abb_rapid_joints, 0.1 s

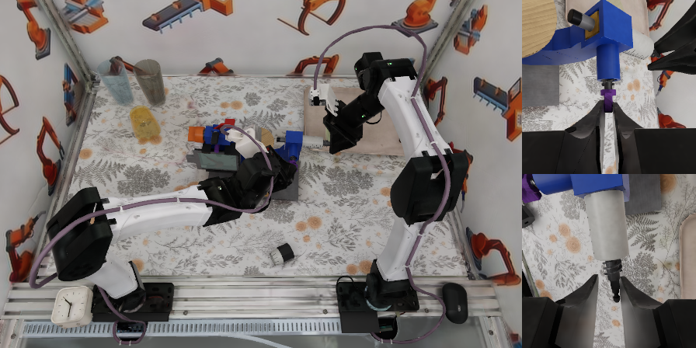R joints 7 108 107 -86 -35 -66, 336 -194 203, -3 57 -82, 96 -22 -19, 22. L joints -63 89 59 5 -30 -61, 268 -81 206, 80 -46 -38, -7 -70 71, 8. Camera -172 7 954, 49 -2 -87, -1 -100 2
T_ROB_R: MoveAbsJ [7.1,108.3,107.1,-86.2,-34.6,-66.3], vmax, fine, tool0;
T_ROB_R: g_MoveTo 21.5;
T_ROB_L: MoveAbsJ [-62.9,89.3,59.3,5.3,-30.1,-60.8], vmax, fine, tool0;
T_ROB_L: g_MoveTo 7.5;

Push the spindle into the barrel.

T_ROB_R: g_MoveTo 21.4;
T_ROB_L: MoveAbsJ [-63.5,89.1,59.6,4.1,-32.1,-61.0], vmax, fine, tool0;
T_ROB_L: g_MoveTo 0.0;
